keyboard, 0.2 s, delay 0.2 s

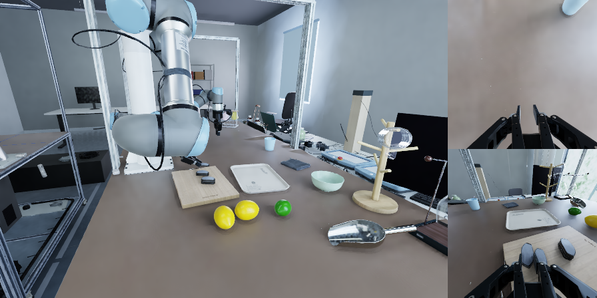R -128 396 1000, 82 57 1, 1 1 -100, 29. L -44 361 1498, 0 100 0, 29 0 -96, 33. Camera 464, 0 31 95, 100 0 0

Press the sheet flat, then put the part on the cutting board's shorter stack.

R> f2 s12 x29
